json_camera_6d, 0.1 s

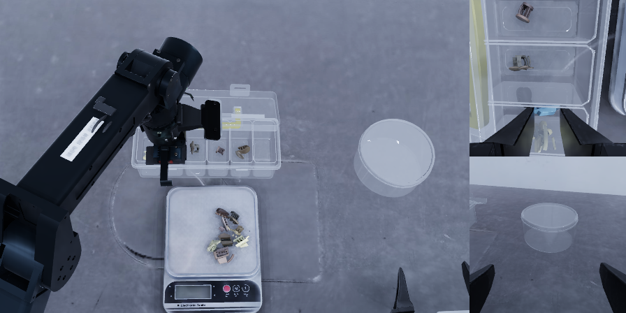R 276 165 807, -8 -77 64, 100 -7 4, 88. L -104 -7 955, 5 40 92, 2 92 -40, 20. Camera 892, 4 -46 -89
{"right": {"position": [0.276, 0.165, 0.807], "rotation": [-0.012, -0.639, -0.769, 0.997, -0.067, 0.040], "gripper": 0.088}, "left": {"position": [-0.104, -0.007, 0.955], "rotation": [0.999, -0.038, -0.034, 0.021, 0.917, -0.398], "gripper": 0.020}}

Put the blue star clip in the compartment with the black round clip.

{"right": {"position": [0.276, 0.165, 0.807], "rotation": [-0.011, -0.639, -0.769, 0.997, -0.067, 0.041], "gripper": 0.088}, "left": {"position": [-0.103, -0.007, 0.955], "rotation": [0.999, -0.038, -0.037, 0.020, 0.917, -0.399], "gripper": 0.015}}
